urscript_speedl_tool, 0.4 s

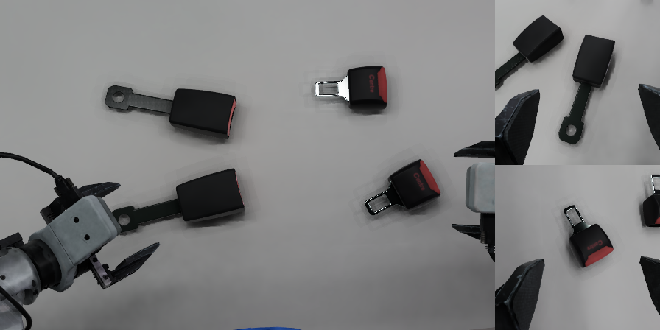R 233 859 149, -61 78 16, 6 -15 99, 71. L -126 858 118, 68 57 47, 54 4 -84, 71. Camera 964, 0 98 20, 100 0 0

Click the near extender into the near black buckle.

speedl(in_tool([-0.005, 0.008, 0.031, 0.23, -0.17, -0.23]), a=5) # right
rq_move(36) # right
speedl(in_tool([0.008, 0.007, 0.051, -0.17, -0.08, 0.11]), a=5) # left
rq_move(36) # left
